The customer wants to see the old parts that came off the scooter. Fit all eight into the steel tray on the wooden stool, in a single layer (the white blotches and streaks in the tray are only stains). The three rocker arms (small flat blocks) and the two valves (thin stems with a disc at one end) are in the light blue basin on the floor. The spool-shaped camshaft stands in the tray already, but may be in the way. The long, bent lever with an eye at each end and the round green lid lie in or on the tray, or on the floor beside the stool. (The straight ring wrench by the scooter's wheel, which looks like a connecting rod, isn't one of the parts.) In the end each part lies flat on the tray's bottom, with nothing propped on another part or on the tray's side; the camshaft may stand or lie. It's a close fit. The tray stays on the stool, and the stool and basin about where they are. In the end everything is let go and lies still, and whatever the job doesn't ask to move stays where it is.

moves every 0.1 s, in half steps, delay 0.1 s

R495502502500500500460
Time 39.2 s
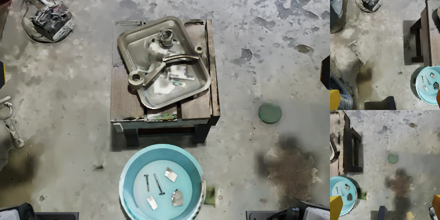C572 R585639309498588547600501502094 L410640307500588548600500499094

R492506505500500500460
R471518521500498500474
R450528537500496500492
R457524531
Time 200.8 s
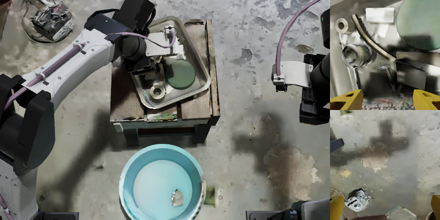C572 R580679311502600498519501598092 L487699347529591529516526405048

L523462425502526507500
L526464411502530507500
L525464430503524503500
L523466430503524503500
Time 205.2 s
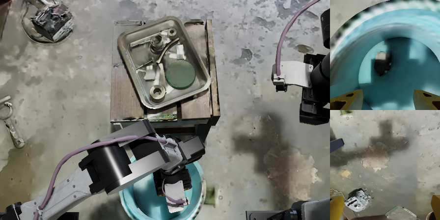C572 R580679311502600498519501598092 L506768267512591460402503478048

L521546484490520486500
L529540491495514485500
L529542491494512487500
L519534490495510492500
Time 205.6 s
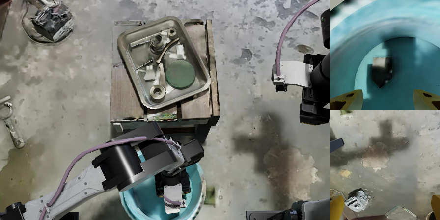C572 R580679311502600498519501598092 L506777266511589457401506486048

L519526490495508492500
L522520491496506492500
L526518492496504492500
L523516489498504493500
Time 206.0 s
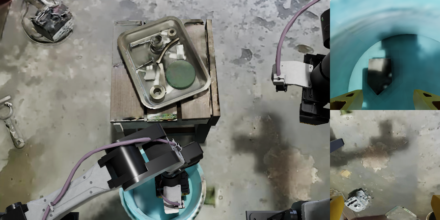C572 R580679311502600498519501598092 L506783266510589456401506488048

L521516489498504493500
L519510488498504495500
L519510490498504495500
L520512492498504495500
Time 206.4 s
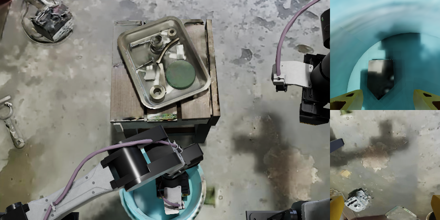C572 R580679311502600498519501598092 L507786266511589456401507489048

L520512492498504495500
L518508492
L518502492498504495500
L518498492498504495500
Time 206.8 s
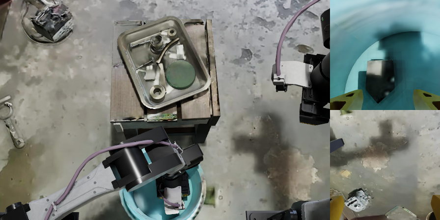C572 R580679311502600498519501598092 L507788266511589456401507489048

L518498492499504496500
L518498492499504496500
L518496492498504495500
L517498493
L517496493
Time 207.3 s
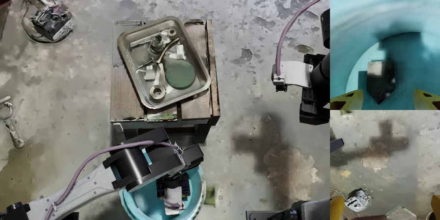C572 R580679311502600498519501598092 L507788265511589456401507490048

L517498493
L517498493
L517498493
L517498493
L515498493
L515498493
L512496491
L510498491
L509498493
L509498493
L509498493
L509498493
L509498493
L509498493
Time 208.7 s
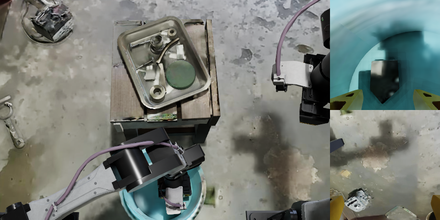C572 R580679311502600498519501598092 L509788266512589457401508490048

L506498494
L504498495
L501498496
L501498496
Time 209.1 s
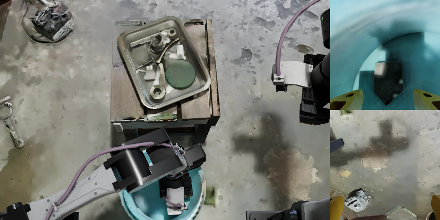C572 R580679311502600498519501598092 L509788265512589456401509490048

L502508494
L502518494
L500518494
L500516494
L506512496
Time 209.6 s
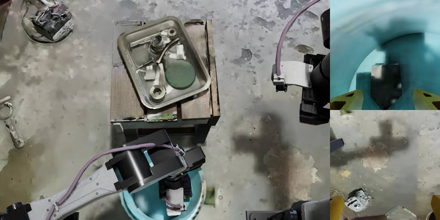C572 R580679311502600498519501598092 L509790264511589456401508491048

L510514497
L508514496
L506514496
L504512495
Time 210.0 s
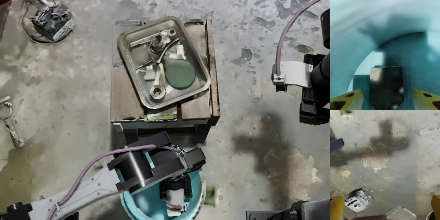C572 R580679311502600498519501598092 L509793264511589456401508491048

L505508498
L505502498
L506500500
L506498500
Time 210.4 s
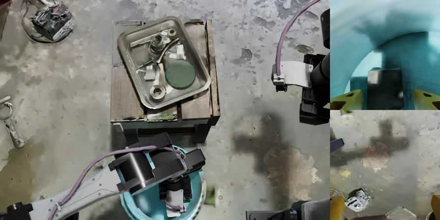C572 R580679311502600498519501598092 L509794264511589456401508492048

L506498500
L504500499
L503500499
L503500499
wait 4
L503504499
L504510499
L504512499
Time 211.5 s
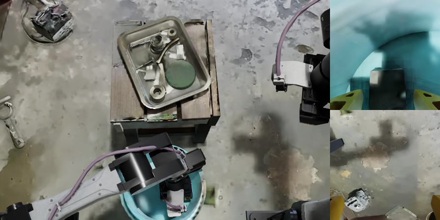C572 R580679311502600498519501598092 L510795264512589455401509491048

L503512499
L503512499
L504508499
L502504501
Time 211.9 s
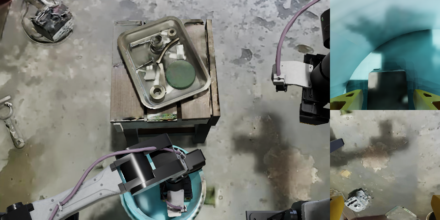C572 R580679311502600498519501598092 L510797264512589455401509491048

hold
hold
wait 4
L502500501500498500460
L502500501500498500460
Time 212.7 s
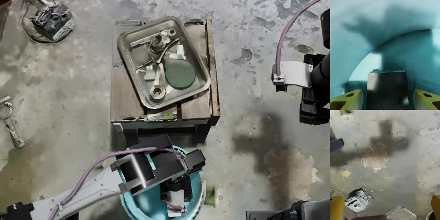C572 R580679311502600498519501598092 L510797264512589455401509491043

L502500501500500500463
L500500500500500500463
L500500500500500500463
L498484499
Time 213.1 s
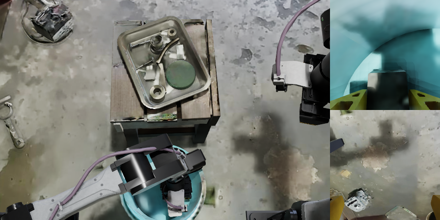C572 R580679311502600498519501598092 L510797264512589455401509490038

L498466499
L498424499
L504382501
L522346515506496496490
L531330520508490495490
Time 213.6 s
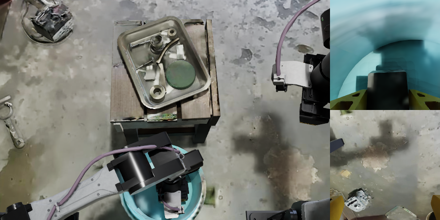C572 R580679311502600498519501598092 L507789262510588454401506490038

L520332522511476500490
L503342522512466509490
L493348525512458513490
L492350529514452514490
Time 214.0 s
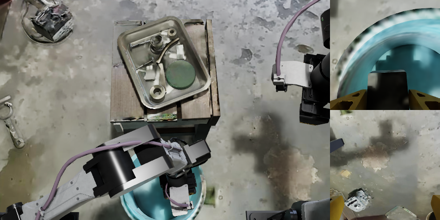C572 R580679311502600498519501598092 L511763265515590459402507480038

L493348531515450512490
L492348533514448509490
L490350535514446509490
L488352534514446509490
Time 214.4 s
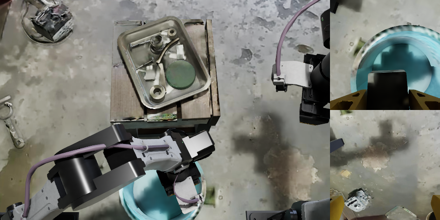C572 R580679311502600498519501598092 L511739268519592467409504458038

L483358541512444509490
L482360549513442505490
L484368567514440503490
L490370581518440498490
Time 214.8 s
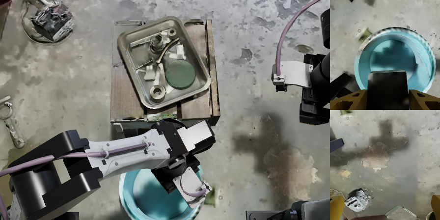C572 R580679311502600498519501598092 L508718271520595474423499436038

L489380596517440495490
L480390601517440495490
L475412604515446495490
L472426600515452495490
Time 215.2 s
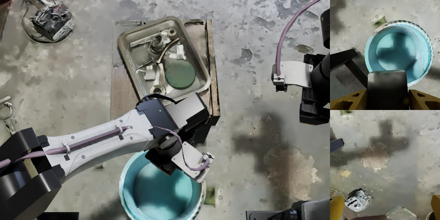C572 R580679311502600498519501598092 L505703283526595485445502417038

L474438590513460494490
L472446590513462494490
L470450593513464494490
L466452598513462494490
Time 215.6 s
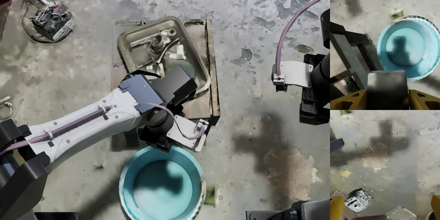C572 R580679311502600498519501598092 L502698296529595493464504407038

L474460571510474495490
L472472571510474497490
L470480576508474496490
L464482593508470496490
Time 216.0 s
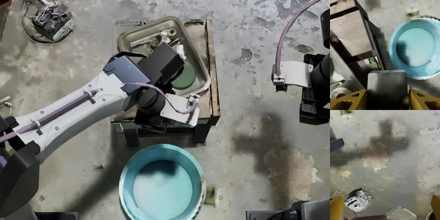C572 R580679311502600498519501598092 L498694307533594500478508403038

L470490576507476498490
L473492575505476498490
L473490582506474496490
L468488595506470494490
